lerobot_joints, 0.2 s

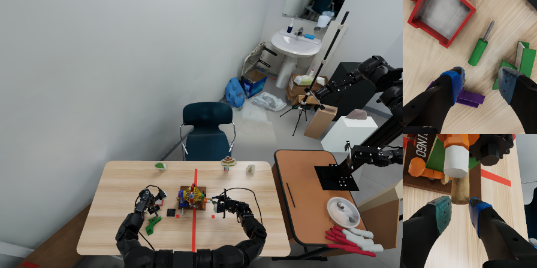R joints 38 40 -69 48 -12 11 43, 358 -129 102, 45 75 -49, 77 -4 64, 15. L joints -40 -32 44 53 -32 -44 66, 326 227 61, 2 -1 -100, -83 -56 -1, 33. Camera -68 -62 1273, 62 0 -78, -1 -100 -1
{"right_j1.pos": 38.5, "right_j2.pos": 39.9, "right_j3.pos": -69.3, "right_j4.pos": 47.6, "right_j5.pos": -12.1, "right_j6.pos": 11.1, "right_j7.pos": 42.8, "right_grip.pos": 16, "left_j1.pos": -40.1, "left_j2.pos": -32.3, "left_j3.pos": 44.0, "left_j4.pos": 52.7, "left_j5.pos": -31.9, "left_j6.pos": -44.1, "left_j7.pos": 66.2, "left_grip.pos": 36}

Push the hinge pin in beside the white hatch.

{"right_j1.pos": 38.5, "right_j2.pos": 39.9, "right_j3.pos": -69.2, "right_j4.pos": 47.6, "right_j5.pos": -12.1, "right_j6.pos": 11.1, "right_j7.pos": 42.8, "right_grip.pos": 0, "left_j1.pos": -42.4, "left_j2.pos": -32.3, "left_j3.pos": 49.7, "left_j4.pos": 48.5, "left_j5.pos": -32.3, "left_j6.pos": -44.4, "left_j7.pos": 62.2, "left_grip.pos": 37}
